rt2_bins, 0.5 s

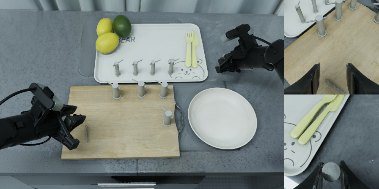R 512 -226 71, 54 33 -77, 53 -85 1, 19. L 278 182 140, 54 -52 -66, -70 -72 -1, 29. Camera 5 11 705, 51 2 -86, 3 -100 -1

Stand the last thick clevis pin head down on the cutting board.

0 112 175 158 124 146 117 255 128 128 128 128 128 128 181
